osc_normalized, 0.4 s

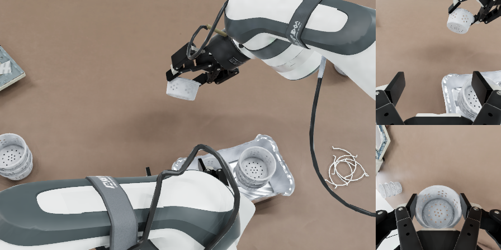R 519 -20 115, -7 63 -77, 20 -75 -63, 70. L 302 -13 167, 81 21 -55, 24 -97 -1, 88. Camera 2 -2 867, 48 -4 -88, 4 -100 7

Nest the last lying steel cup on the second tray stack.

[-0.256, -0.254, 0.089, 0.150, -0.290, 0.094, 0.33, -0.001, -0.009, 0.007, 0.002, -0.010, -0.006, -1.00]
